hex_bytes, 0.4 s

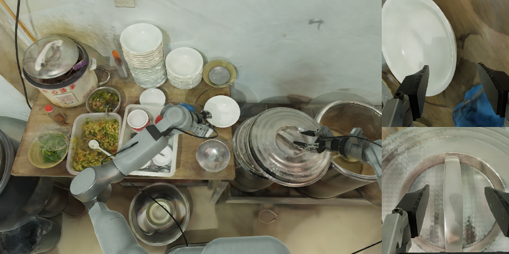R 450 956 393, -54 70 47, 66 0 75, 58. L 73 995 488, 38 83 41, -56 56 -62, 48. Camera 1095, 0 91 42, 100 0 0

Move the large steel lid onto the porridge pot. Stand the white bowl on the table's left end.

7FB80080F8157E37EA6F47F580E8337ED7FE8228B1
